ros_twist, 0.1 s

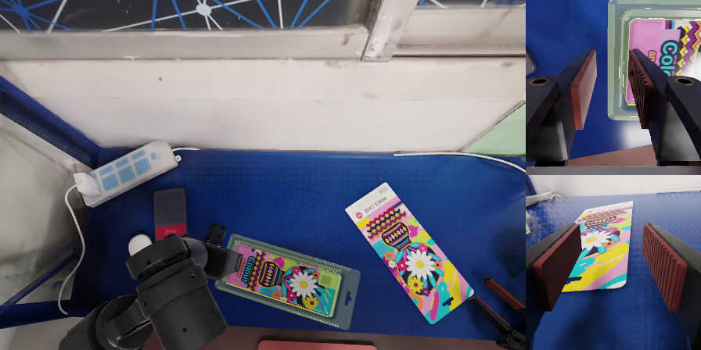R 388 -256 45, 71 69 -14, 66 -72 -21, 47. L 441 264 73, 7 -1 -100, -24 -97 0, 26. Camera 398 144 771, 30 6 -95, 4 -100 -5

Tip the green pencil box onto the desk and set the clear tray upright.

right_twist: {linear: {x: -0.003, y: 0.000, z: 0.034}, angular: {x: 0.02, y: 0.00, z: 0.02}}
right_gripper: {position: 0.041}
left_twist: {linear: {x: -0.015, y: 0.016, z: 0.059}, angular: {x: 0.05, y: -0.02, z: 0.11}}
left_gripper: {position: 0.027}
